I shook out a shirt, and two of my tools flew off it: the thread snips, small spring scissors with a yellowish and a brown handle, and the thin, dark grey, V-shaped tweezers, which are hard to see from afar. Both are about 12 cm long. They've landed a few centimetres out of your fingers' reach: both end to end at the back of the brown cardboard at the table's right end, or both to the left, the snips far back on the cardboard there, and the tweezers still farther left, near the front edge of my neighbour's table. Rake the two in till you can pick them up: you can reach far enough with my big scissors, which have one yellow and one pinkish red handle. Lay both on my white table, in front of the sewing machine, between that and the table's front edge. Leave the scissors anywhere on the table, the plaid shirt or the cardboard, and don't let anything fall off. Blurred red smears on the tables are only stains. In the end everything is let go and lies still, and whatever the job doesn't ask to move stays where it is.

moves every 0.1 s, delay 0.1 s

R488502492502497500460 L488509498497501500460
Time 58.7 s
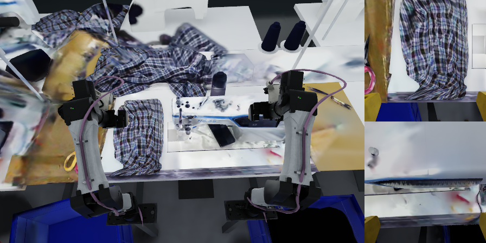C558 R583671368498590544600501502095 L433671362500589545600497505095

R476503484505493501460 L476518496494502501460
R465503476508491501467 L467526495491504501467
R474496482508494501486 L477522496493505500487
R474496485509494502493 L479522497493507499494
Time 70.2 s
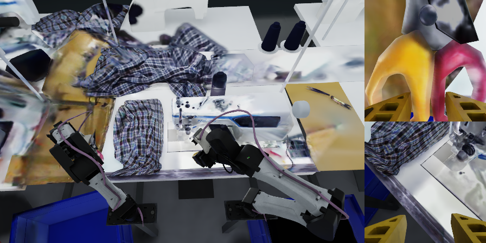C558 R517694342448573544565500576042 L394737349506600494598496521033

L525478507505477506490
L526479507505475507490
L522480505505478506490
L525479507505477506490
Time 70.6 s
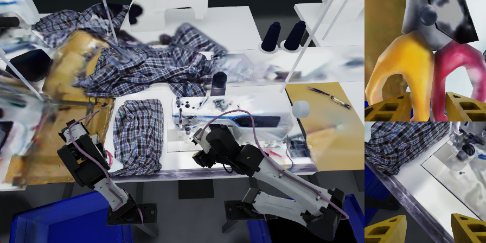C558 R517694342448573544565500576042 L404736349505600494593497536033

L527479508505474506490
L522481506505478506490
L525481506505476506490
L528481506505474506490
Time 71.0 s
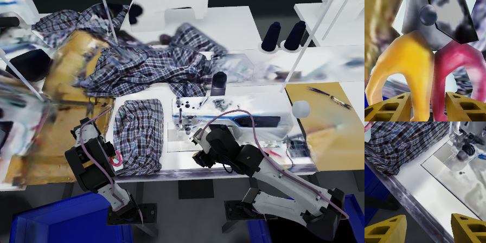C558 R517694342448573544565500576042 L415735349505600494585499553033

L522482505505477505490
L526482506505476505490
L529483506505474505490
L522484504504477505490
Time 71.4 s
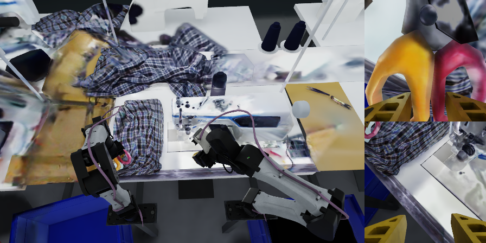C558 R517694342448573544565500576042 L426735349504600495571501570033

L526483505505476505490
L528483505505473505490
L523484504504476505490
L527485505504476504490
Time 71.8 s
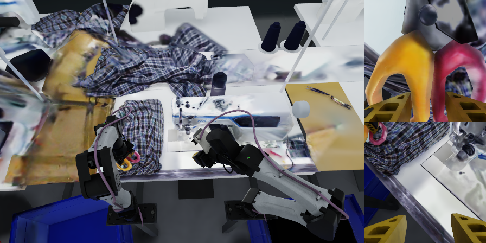C558 R517694342448573544565500576042 L438734349504600495558502581033

L528486504504473504490
L523486503504476504490
L518494503505481504490
L510501504506485503490
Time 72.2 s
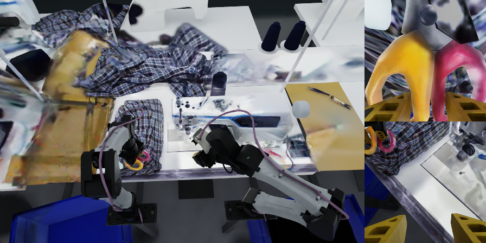C558 R517694342448573544565500576042 L447735348503600494543504590033

L504500505506489503490
L502500509506493503490
L501500513507496503490
L500502511506497503490
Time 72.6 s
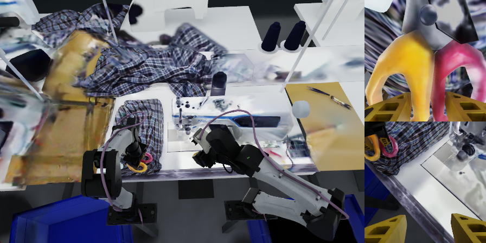C558 R517694342448573544565500576042 L449738347503600495536504593033

L500502508505498503490
L498500509505498503490
L497499510505498503490
L496497509505498503490
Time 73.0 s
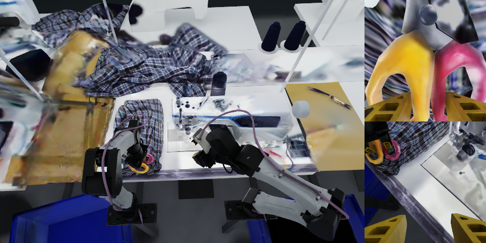C558 R517694342448573544565500576042 L450742348503600496535503594033

L496499508504499503490
L496502506503499503490
L496502506503499503490
L496501505503499503490
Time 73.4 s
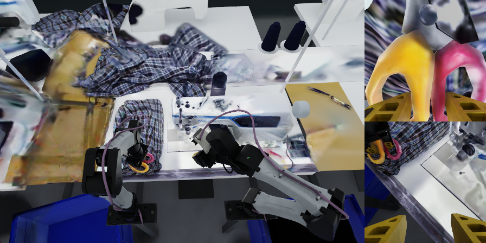C558 R517694342448573544565500576042 L450743348503600498534501594033

L496499504502499503490
L496498504502499503490
L496498504502499503490
L496498504502499503490
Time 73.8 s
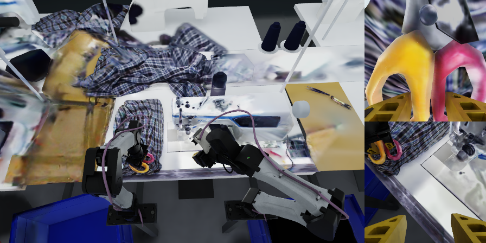C558 R517694342448573544565500576042 L450743349503600498534501594033

L496498504502499503490
L496498504501499503490
L496498503
L496498502
L497498502
